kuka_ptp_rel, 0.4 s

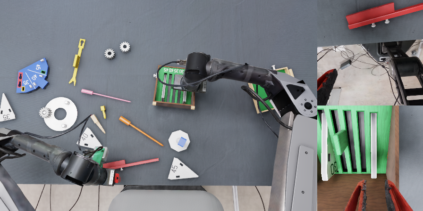R joints 31 159 -83 -7 -88 85, 432 -95 119, -8 2 -100, -14 -99 -1, 19. L joints -24 133 -20 6 89 -108, 134 196 157, -25 -6 -97, -8 -99 9, 98. Camera 279 0 995, 11 1 -99, -2 -100 -1

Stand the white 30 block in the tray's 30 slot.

R: PTP_REL {A1 -0.25, A2 3.77, A3 -4.82, A4 -0.14, A5 0.16, A6 -0.91}
R: GRIP(18.8)
